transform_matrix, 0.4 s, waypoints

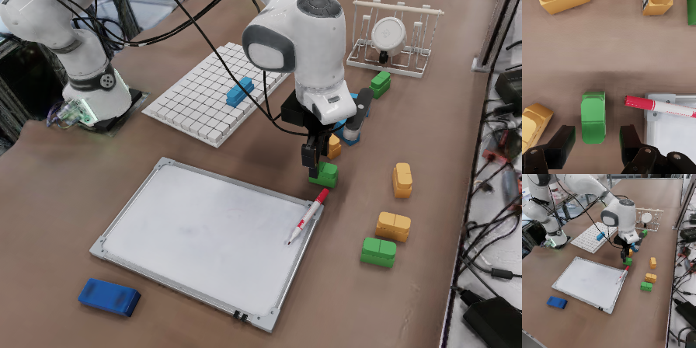R 687 -47 71, 2 -2 -100, 2 -100 2, 48. Camera 878 -592 740, -35 54 -77, 90 42 -11
matrix: 1.000 0.015 0.015 0.687 0.016 -1.000 -0.023 -0.047 0.015 0.023 -1.000 0.071; gripper: 0.048

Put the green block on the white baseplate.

matrix: 1.000 0.016 -0.003 0.685 0.016 -1.000 -0.003 -0.040 -0.003 0.003 -1.000 0.068
